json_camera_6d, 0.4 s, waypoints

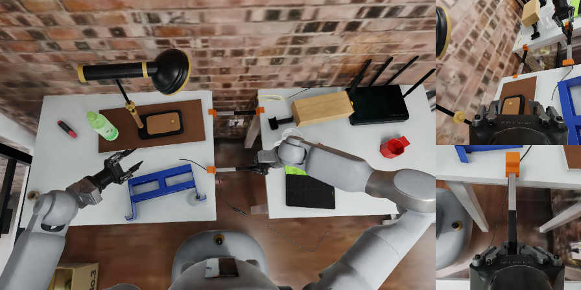R 140 101 1150, -38 26 89, -6 -96 26, 16. L -280 39 931, 54 -47 70, 29 88 36, 50. Camera 1148, 0 -31 -95
{"right": {"position": [0.140, 0.101, 1.150], "rotation": [-0.921, -0.043, -0.388, -0.063, -0.964, 0.257], "gripper": 0.016}, "left": {"position": [-0.280, 0.039, 0.931], "rotation": [0.789, -0.009, -0.615, 0.293, 0.884, 0.363], "gripper": 0.050}}

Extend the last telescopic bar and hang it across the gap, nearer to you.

{"right": {"position": [0.151, 0.118, 1.150], "rotation": [-0.925, -0.076, -0.372, -0.042, -0.953, 0.300], "gripper": 0.000}, "left": {"position": [-0.279, 0.039, 0.931], "rotation": [0.788, -0.009, -0.615, 0.293, 0.885, 0.363], "gripper": 0.051}}
